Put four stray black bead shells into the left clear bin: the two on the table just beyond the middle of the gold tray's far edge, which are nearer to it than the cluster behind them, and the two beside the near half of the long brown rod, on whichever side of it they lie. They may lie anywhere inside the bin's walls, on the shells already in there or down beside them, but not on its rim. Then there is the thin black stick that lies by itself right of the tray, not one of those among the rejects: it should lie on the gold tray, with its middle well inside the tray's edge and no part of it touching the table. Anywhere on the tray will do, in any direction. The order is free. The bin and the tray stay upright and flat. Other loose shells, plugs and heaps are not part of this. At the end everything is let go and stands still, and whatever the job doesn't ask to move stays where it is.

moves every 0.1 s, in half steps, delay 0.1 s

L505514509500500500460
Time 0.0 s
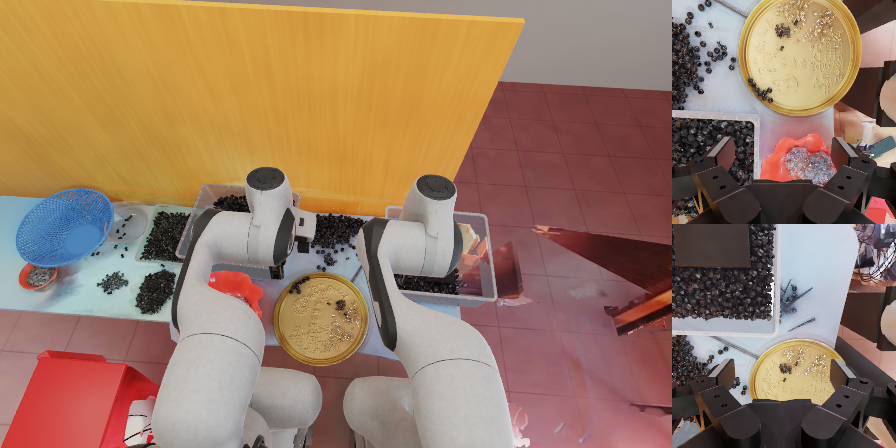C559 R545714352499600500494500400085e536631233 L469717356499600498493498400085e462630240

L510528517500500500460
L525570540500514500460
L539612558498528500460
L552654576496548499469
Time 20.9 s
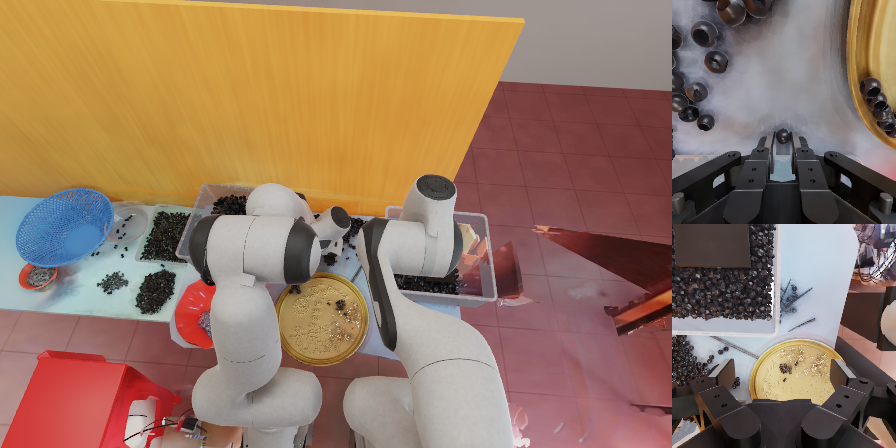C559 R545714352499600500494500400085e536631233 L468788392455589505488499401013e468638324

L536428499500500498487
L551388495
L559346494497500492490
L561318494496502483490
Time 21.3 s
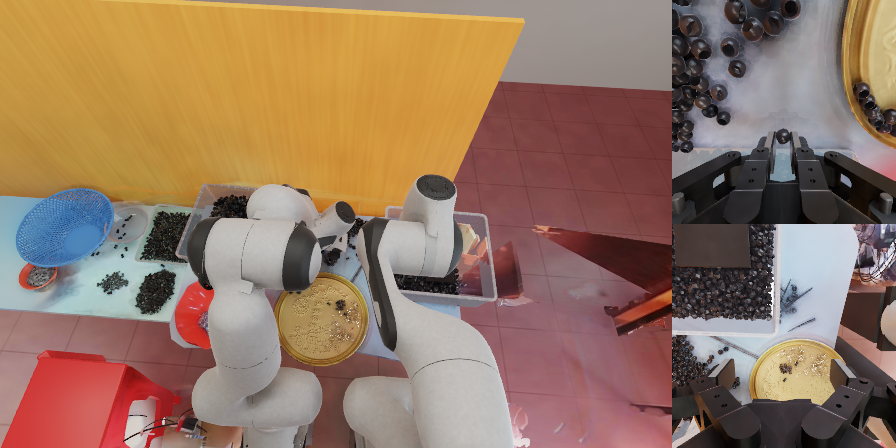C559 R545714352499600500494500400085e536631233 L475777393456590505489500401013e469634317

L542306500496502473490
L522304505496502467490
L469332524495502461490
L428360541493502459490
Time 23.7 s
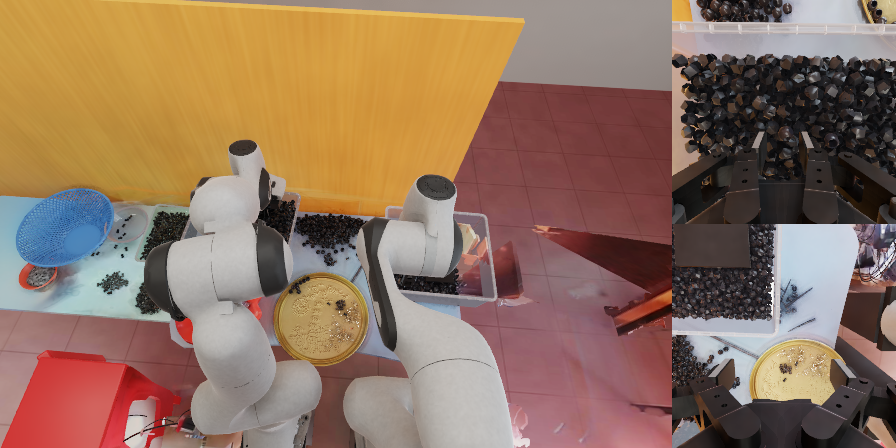C559 R545714352499600500494500400085e536631233 L445756412500600500488500401030e458631312

L497496496
L499494496
L501496496
L501496496
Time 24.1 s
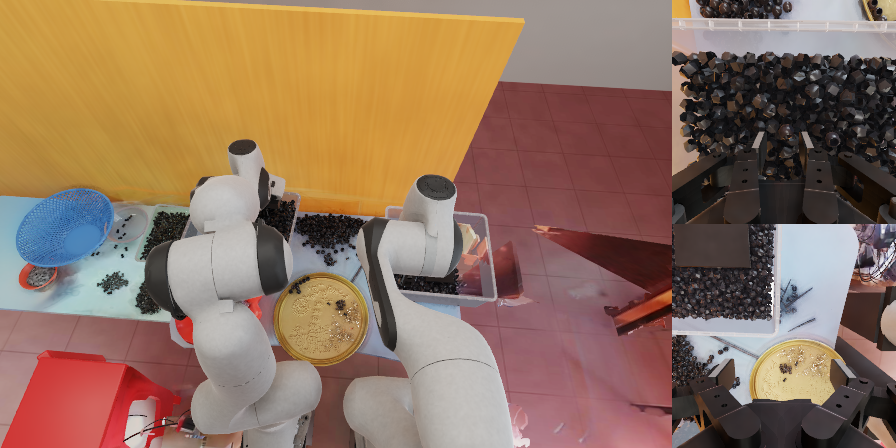C559 R545714352499600500494500400085e536631233 L444756412500600499488499401030e458631312

L501496496
L501496496
L501496496
L503480496
L505464495
L542436491502510500500
L577416486502520500500
L628434479502536500500
L663460471502548500500
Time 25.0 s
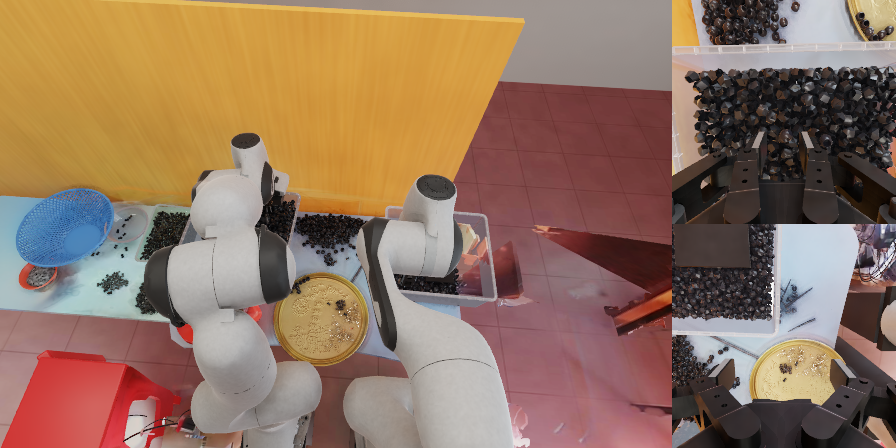C559 R545714352499600500494500400085e536631233 L452746412500600499480499402030e461629308

L678502465502560500500
L679536459500566502500
L671562460500570502500
L662574467502572500500
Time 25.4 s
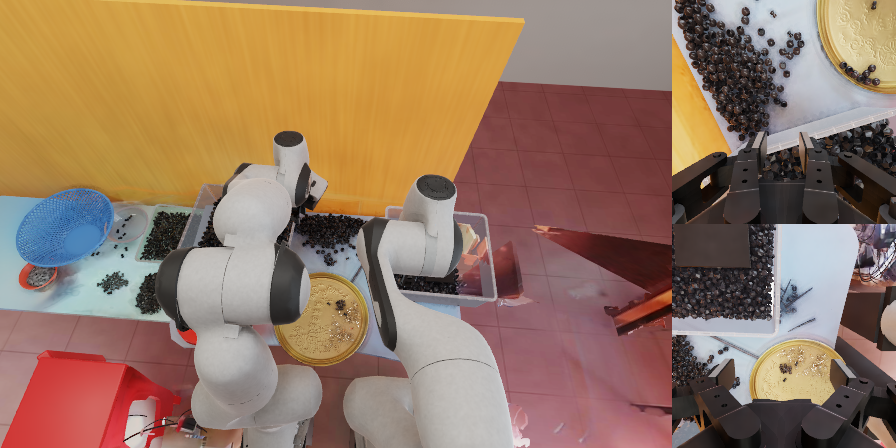C559 R545714352499600500494500400085e536631233 L482746406501600498449499414030e466627304

L653588476504570503500
L650600482504566503500
L639610488504558503500
L632616492504550503500
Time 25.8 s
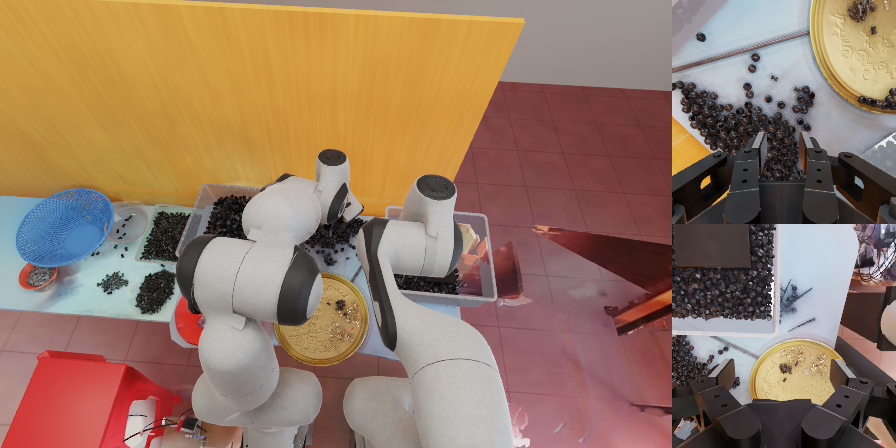C559 R545714352499600500494500400085e536631233 L507757401501600499423500436030e471630309

L607612498504534503500
L586604507504520503500
L552584515504510503500
L530564520
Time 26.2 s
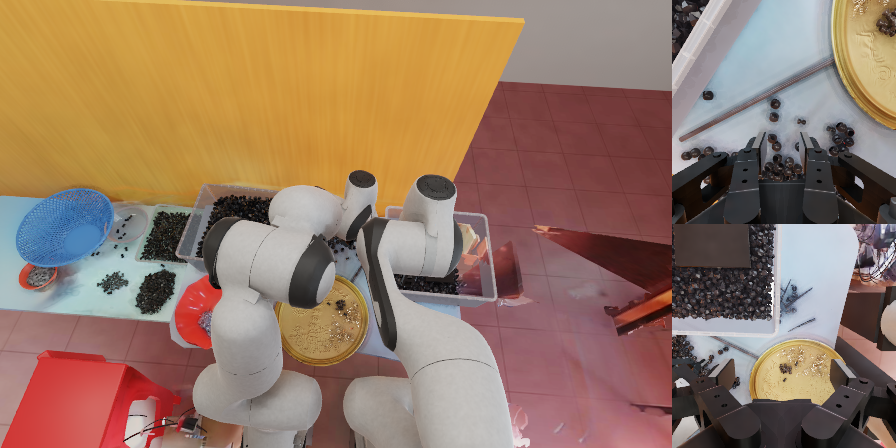C559 R545714352499600500494500400085e536631233 L522772397500600498414499448030e476635318

L511540524
L503522523
L501510520506498501500
L502506518506498501500
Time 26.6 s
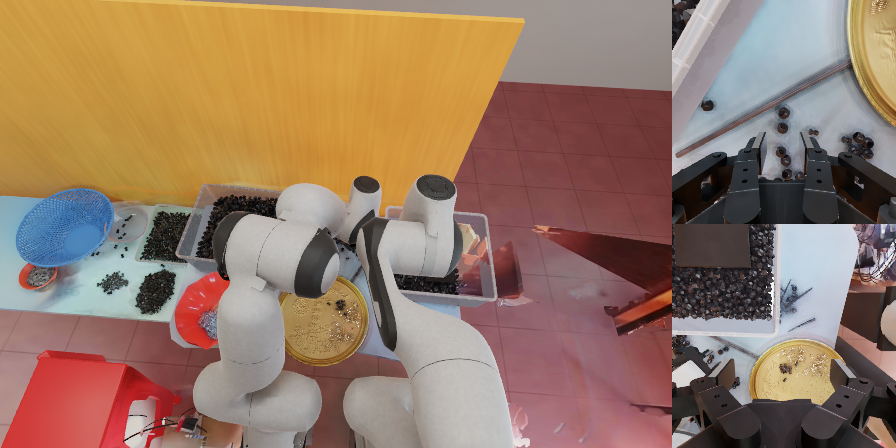C559 R545714352499600500494500400085e536631233 L523776398501600497414499449030e477638323

L502508514506498501500
L502510512
L501510508
L501508504
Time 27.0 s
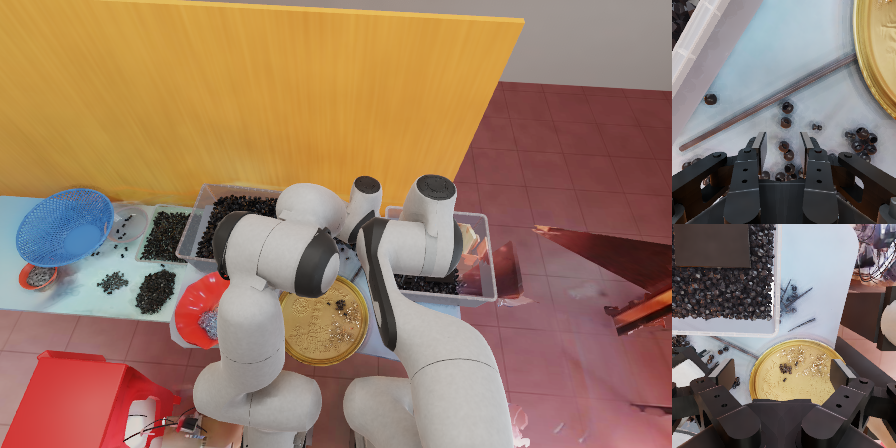C559 R545714352499600500494500400085e536631233 L523776400500600500414500448030e477639323

L502506502
L500502502
hold
L498496500
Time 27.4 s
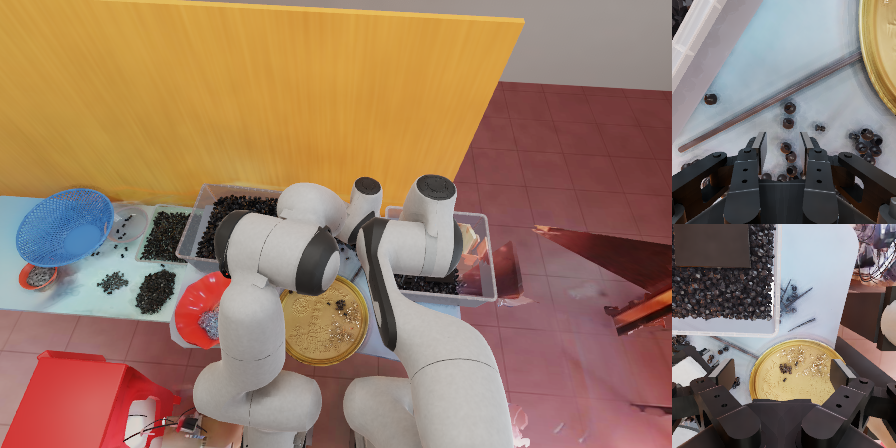C559 R545714352499600500494500400085e536631233 L523777400500600500414500448030e477639324

L498496500
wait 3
L500498498
L501498496
hold
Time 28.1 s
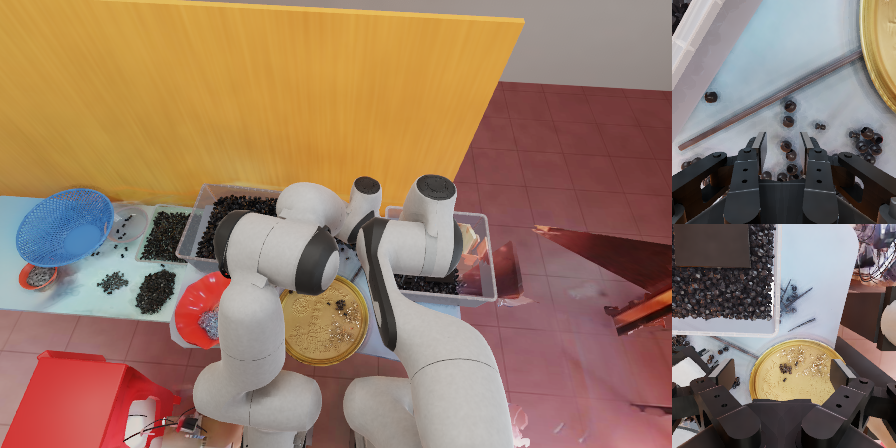C559 R545714352499600500494500400085e536631233 L523777400500600500414500448030e477639324

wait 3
L496512499
L496528501
L494542499
L496554499
L496558499
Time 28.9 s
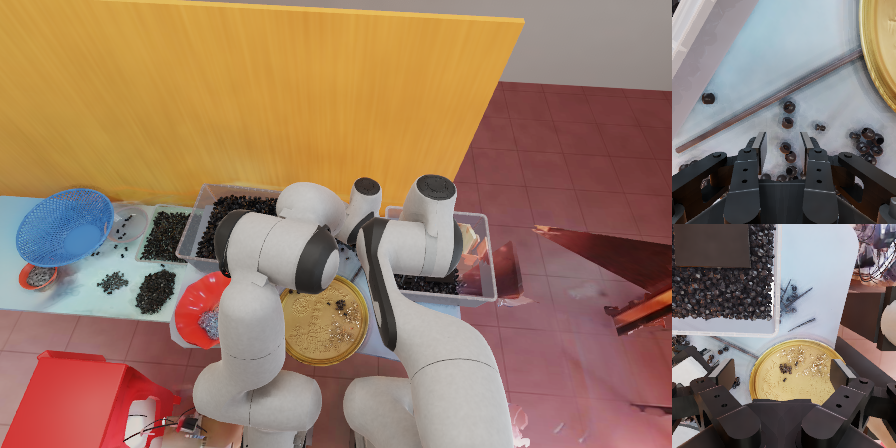C559 R545714352499600500494500400085e536631233 L523780400500600500414500449030e477641326

L496556499
L496546497
L497536496
L498524498
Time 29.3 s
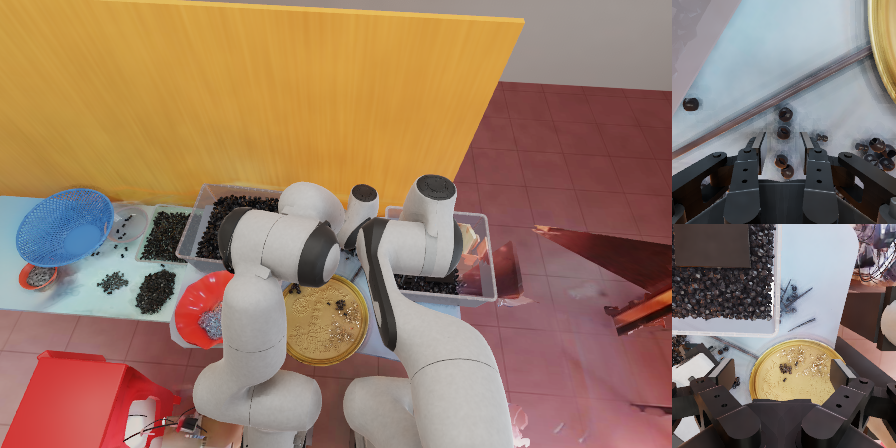C559 R545714352499600500494500400085e536631233 L522786399501600499414500449030e477643329

L500514498
L500510500
L500508500
L500508500
L500508500
L500508498
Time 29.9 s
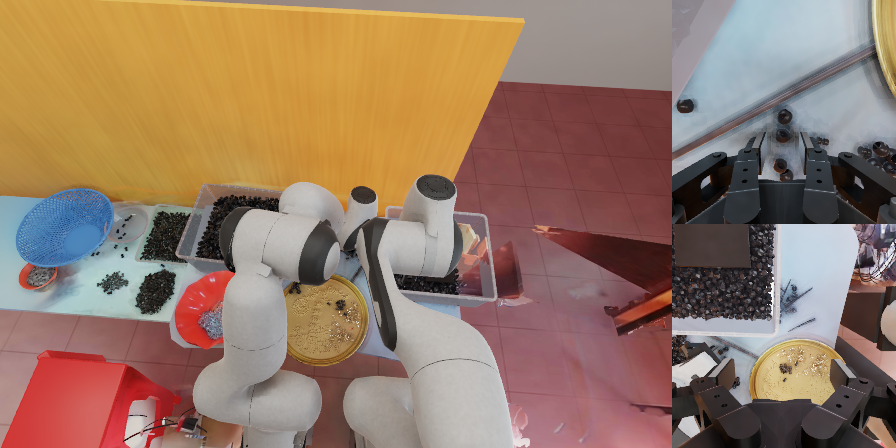C559 R545714352499600500494500400085e536631233 L522787399501600500414500448030e477644330

L500508498
L502506498
hold
hold
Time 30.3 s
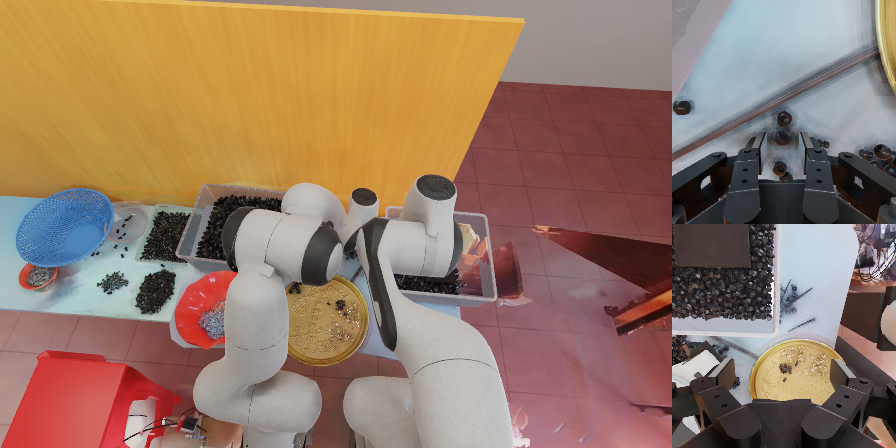C559 R545714352499600500494500400085e536631233 L522789399500600500414500448030e478644330

hold
hold
L500498502500500500470
L500498500500500500470
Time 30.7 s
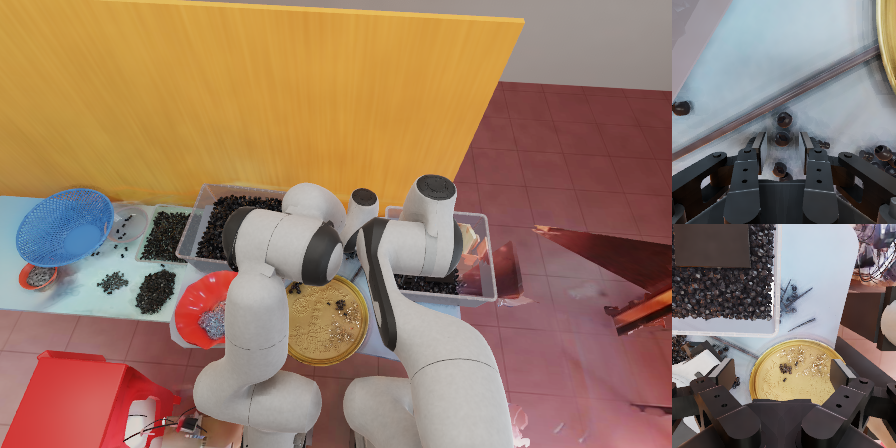C559 R545714352499600500494500400085e536631233 L522789399500600500414500448030e478644330

L500496500500500500470
L500496500500500500486
L498482500500500500488
L498468500500500500488
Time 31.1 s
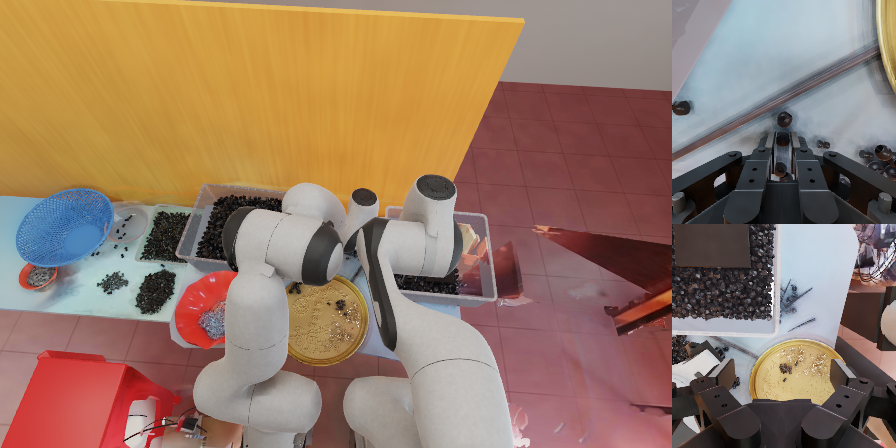C559 R545714352499600500494500400085e536631233 L522789399500600500414500448012e478644329

L486426502500500500488
L473388502
L443356500
L416338497
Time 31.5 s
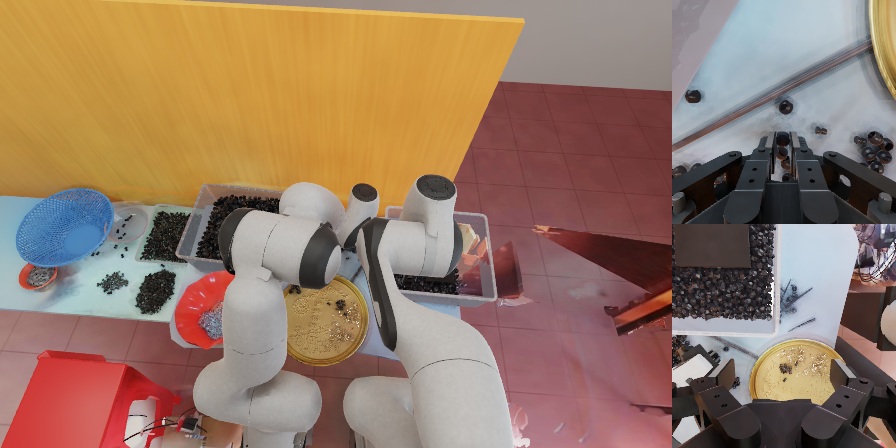C559 R545714352499600500494500400085e536631233 L520779402499600502415500448012e476640324

L384346492
L365364486
L353390482
L351410482494502497490
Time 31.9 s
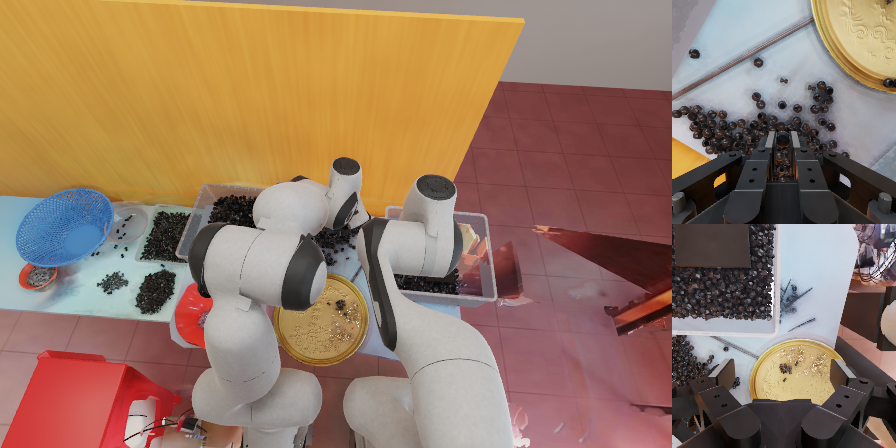C559 R545714352499600500494500400085e536631233 L501757405498600502415500447012e470631312

L349430486495502495490
L348442490495502495490
L347456494495502493490
L347466494495502493490
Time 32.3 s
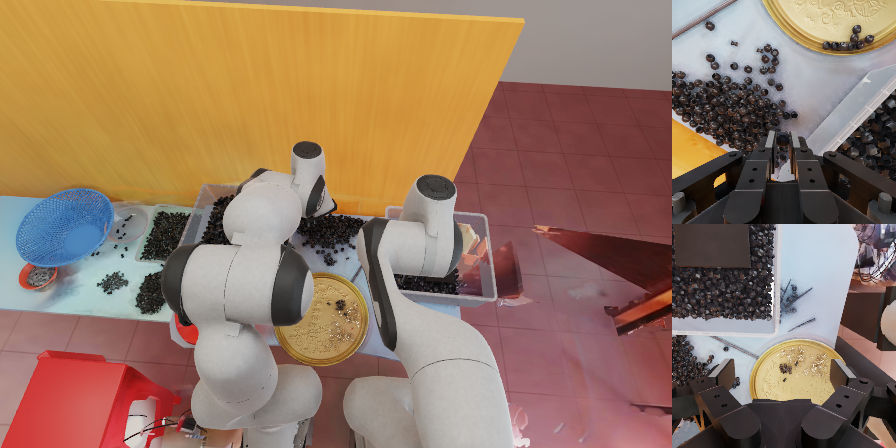C559 R545714352499600500494500400085e536631233 L476748407497600501415498447012e465627304

L349478496497504494490
L351486500497504494490
L358500505497504492490
L365514510497502492490
